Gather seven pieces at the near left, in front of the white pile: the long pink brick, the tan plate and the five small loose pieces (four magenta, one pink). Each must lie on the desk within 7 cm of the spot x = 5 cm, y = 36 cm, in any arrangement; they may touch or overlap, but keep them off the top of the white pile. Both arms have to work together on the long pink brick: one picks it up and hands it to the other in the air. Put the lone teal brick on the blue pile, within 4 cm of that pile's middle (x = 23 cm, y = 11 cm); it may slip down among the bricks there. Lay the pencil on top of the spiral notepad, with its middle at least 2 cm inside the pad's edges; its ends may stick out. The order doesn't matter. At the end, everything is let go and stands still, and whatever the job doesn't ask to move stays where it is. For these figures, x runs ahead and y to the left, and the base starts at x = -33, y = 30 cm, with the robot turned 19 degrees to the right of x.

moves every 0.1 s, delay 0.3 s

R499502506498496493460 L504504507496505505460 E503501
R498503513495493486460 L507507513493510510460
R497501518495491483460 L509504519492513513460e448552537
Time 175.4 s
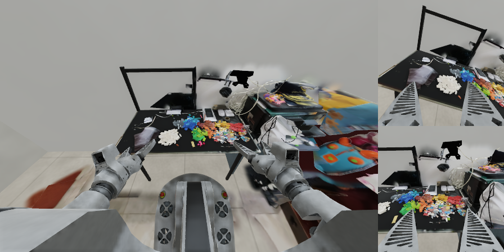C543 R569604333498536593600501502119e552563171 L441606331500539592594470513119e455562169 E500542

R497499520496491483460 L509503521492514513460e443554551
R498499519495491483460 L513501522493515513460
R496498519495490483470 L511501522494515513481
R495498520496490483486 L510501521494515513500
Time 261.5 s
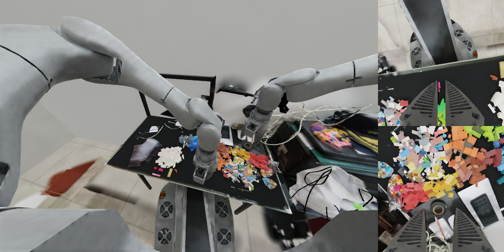C541 R589621357515598514431500572070e627502284 L517636308500600500407500538015e453495321 E500542

L502498499
L502498499
L502498499
L501499499
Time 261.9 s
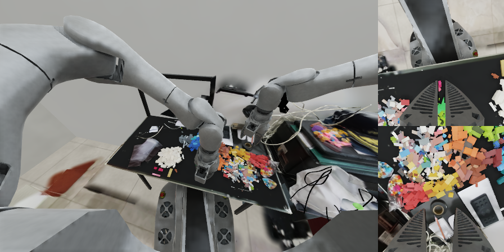C541 R589621357515598514431500572070e627502284 L519636309500600500408500538015e454495321 E500542

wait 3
L502506500500499500507
L504513501500498500507
L503516501500498500505
L501515501
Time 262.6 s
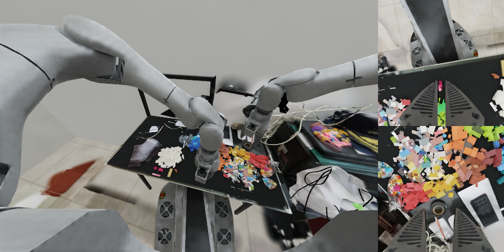C541 R589621357515598514431500572070e627502284 L519636309500600500408500538016e455496321 E500542

L500512501
L500509501
L500507502
L499505502
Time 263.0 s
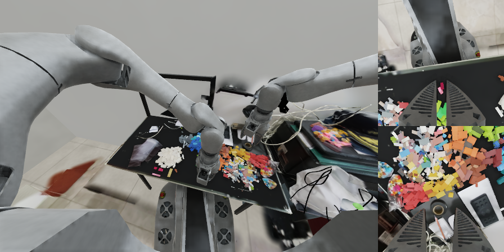C541 R589621357515598514431500572070e627502284 L520641308500600499407500536020e457499322 E500542

L499504502
L499503502e504498499
L500502502501500500495e504498499
L500500503501500500495
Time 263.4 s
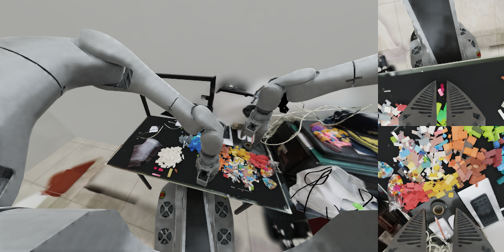C541 R589621357515598514431500572070e627502284 L520643308500600499407500536020e457500322 E500542

L499500502501500500494
L499500502501500500495
L500500501500500500495
L499501500500500501495
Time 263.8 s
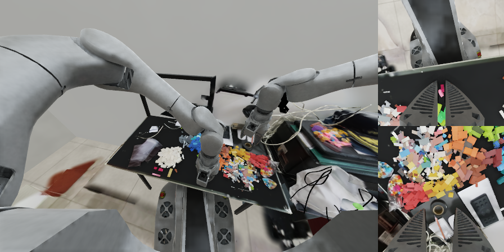C541 R589621357515598514431500572070e627502284 L520644308500600500407500537015e458500322 E500542

L499501500500500501495
L500500500500500500495
L500500500500500500495
L500500500500500500495
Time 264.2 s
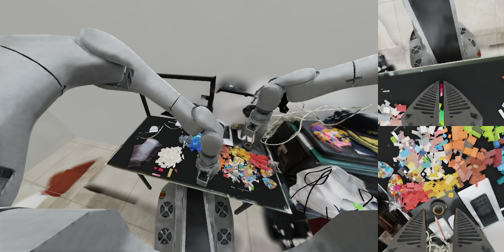C541 R589621357515598514431500572070e627502284 L520644309500600500407500537006e458500322 E500542

L500494500500500500507
L500488500
L500480500
L500477499
L500485500
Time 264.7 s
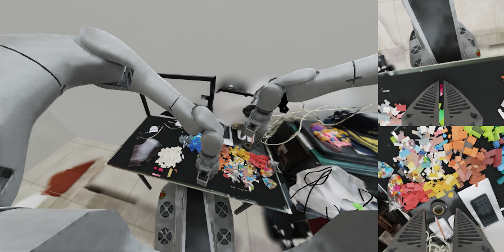C541 R589621357515598514431500572070e627502284 L520642309500600500407500536006e458499321 E500542

L499494500
hold
hold
hold
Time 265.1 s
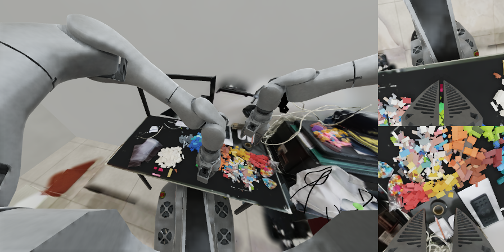C541 R589621357515598514431500572070e627502284 L520636309500600500407500536006e456495321 E500542

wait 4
L486500503500499500500
L471500505500498500500
L472500507
L473499508500498500500
L468499509500497500500
L465499509501497499500
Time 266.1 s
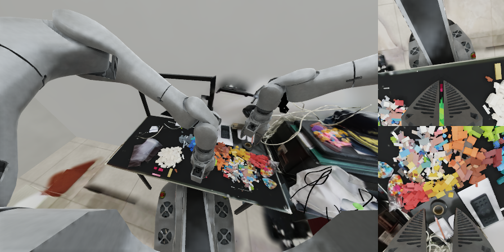C541 R589621357515598514431500572070e627502284 L513636309499600500406499535006e450493320 E500542

L466499509501497499500
L465499509500497500500
L466499510501497500500
L466498510501497499500e463500488
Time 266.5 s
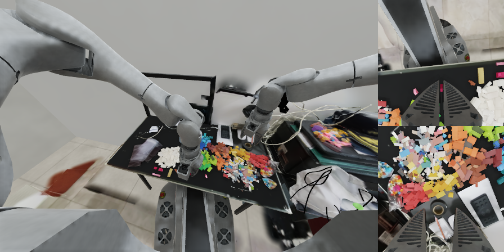C541 R589621357515598514431500572070e627502284 L498636312499600500405500531006e438490318 E500542

L465498509500497499500e461501486
L464499508500497500500
L465500508501497500500
L465500509501497499500
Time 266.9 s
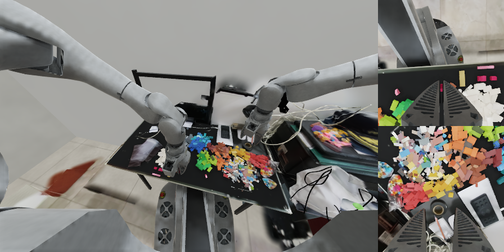C541 R589621357515598514431500572070e627502284 L484635315500600499404500527006e425489314 E500542

L468499509500497499500
L477506508
L482514508501498500500
L489516504
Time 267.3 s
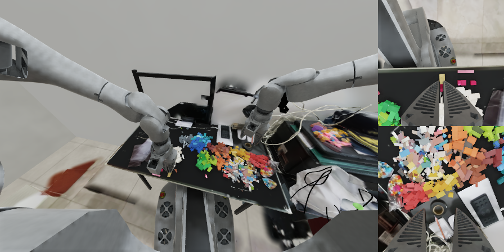C541 R589621357515598514431500572070e627502284 L472636317500600499403500524006e415489309 E500542

L496515501
L499512501
L499511501e499511503
L499508501e498509502
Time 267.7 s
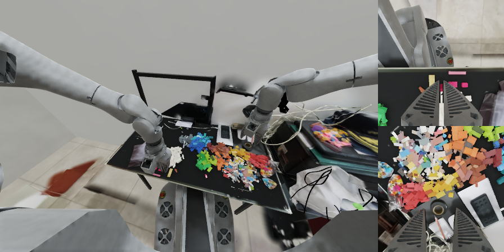C541 R589621357515598514431500572070e627502284 L466640319500600500403500522006e411491307 E500542

L499506501
L498504502
L499503503
L499502503501500500514
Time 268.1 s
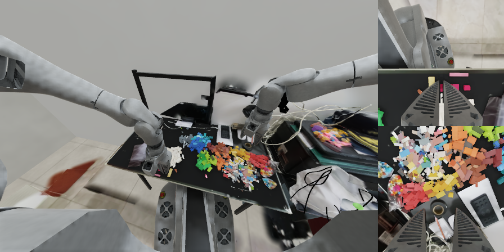C541 R589621357515598514431500572070e627502284 L466643318500600499403500522006e411493308 E500542

L499502503501500500509
L499502503
L499502503
hold
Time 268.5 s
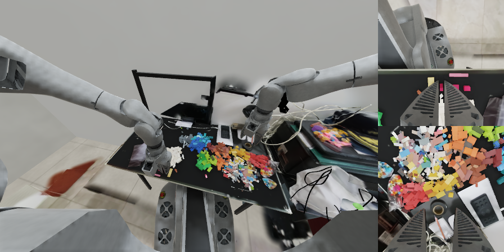C541 R589621357515598514431500572070e627502284 L466643318500600499403500523012e411494308 E500542

hold
L501487500500498500500
L502473500500497500500
L517476499500494500500
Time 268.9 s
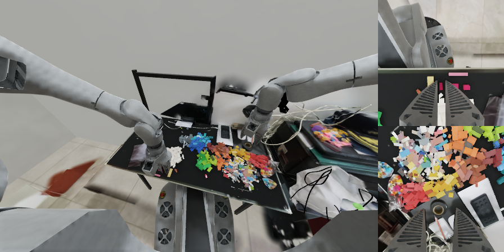C541 R589621357515598514431500572070e627502284 L466643319500600500403500523015e410493307 E500542

L531486498500491500500
L532494496500492500500
L531499492499492500500
L534501492499491500500
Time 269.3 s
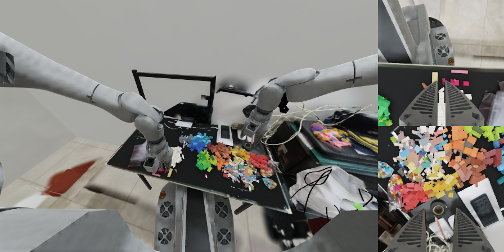C541 R589621357515598514431500572070e627502284 L470636319500600500401500515015e411490307 E500542

L533502491499492501500
L533503491499492501500
L535503491499491500500
L533503493500491500500
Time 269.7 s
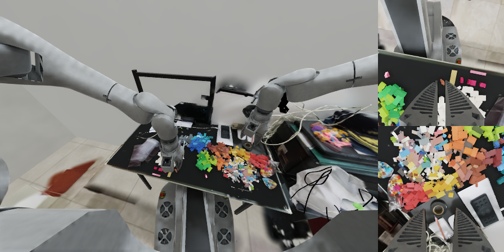C541 R589621357515598514431500572070e627502284 L485635318500600501400500501015e421492313 E500542

L532502493499492501500
L534502492499491501500
L533503493499491501500
L531503493499492501500
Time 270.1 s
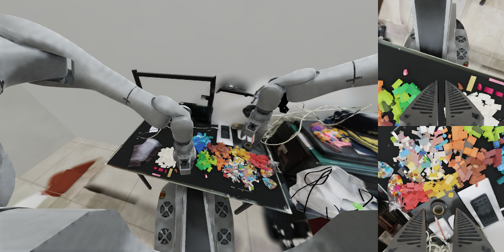C541 R589621357515598514431500572070e627502284 L499635317500600500401500488015e431496318 E500542

L528502493499493500500
L524502493500494500500e527502503
L519502494500495500500e525499502
L513500498500497500500
